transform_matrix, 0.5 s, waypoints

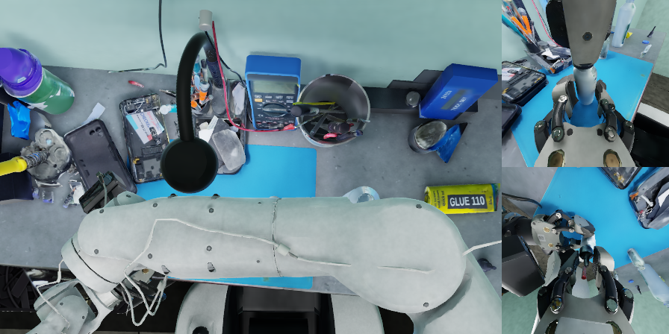R 262 182 109, 0 -1 -100, 71 -70 1, 25. L 263 176 40, 60 -80 -9, -80 -60 1, 33. Camera 290 1 890, 11 6 -99, 1 -100 -6
right matrix: 0.704 0.710 0.002 0.262 0.710 -0.704 -0.009 0.182 -0.005 0.007 -1.000 0.109; gripper: 0.025
left matrix: 0.060 -0.801 0.595 0.263 -0.071 -0.598 -0.798 0.176 0.996 0.005 -0.093 0.040; gripper: 0.033

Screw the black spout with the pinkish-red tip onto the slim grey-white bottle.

right matrix: 0.788 0.615 -0.006 0.263 0.615 -0.788 0.001 0.183 -0.004 -0.004 -1.000 0.108; gripper: 0.018
left matrix: 0.061 -0.801 0.595 0.263 -0.072 -0.598 -0.798 0.177 0.996 0.006 -0.094 0.040; gripper: 0.000
